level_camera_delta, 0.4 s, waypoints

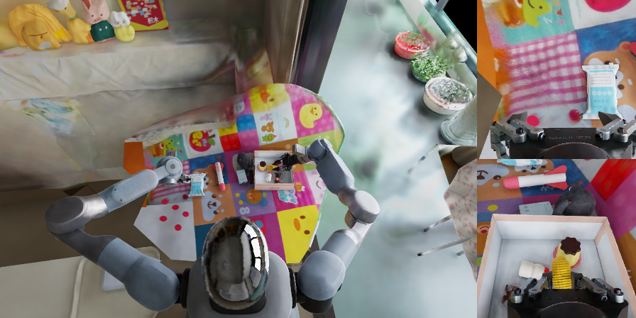R 152 1303 709, -64 76 12, 8 -10 99, 26. L -315 1196 578, -14 95 27, 99 13 5, 102. Camera 1348, -2 86 50, 100 2 0

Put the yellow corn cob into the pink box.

R501505504501500500514 L500500500500500500501
